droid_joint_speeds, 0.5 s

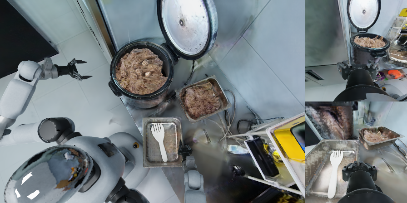R joints -147 -3 70 116 60 -7 -10, 393 -246 71, 50 53 -68, 73 -68 0, 13. L joints 142 -53 -113 -121 -53 34 53, 301 460 289, 76 -33 -56, -38 -92 2, 102. Camera 223 -134 1219, 20 18 -96, 68 -73 0

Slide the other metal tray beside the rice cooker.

[-0.03, -0.38, 0.04, -0.15, 0.13, 0.07, -0.04, 1.00, 0.00, 0.00, 0.00, 0.00, 0.00, 0.00, 0.00, 0.00]
